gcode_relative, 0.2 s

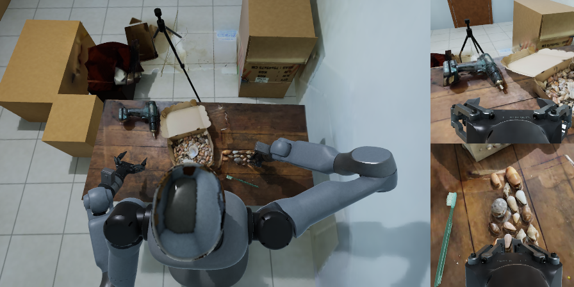R 334 -221 14, 8 33 -94, 97 -23 0, 14. L 307 340 156, 79 -19 -58, -25 -97 -3, 103. Camera -8 -49 1211, 34 1 -94, 4 -100 0

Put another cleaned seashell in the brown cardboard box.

T1 G91 G1 X-0.3 Y0.0 Z0.2 A0.0 B0.0 C0.0 S0.0
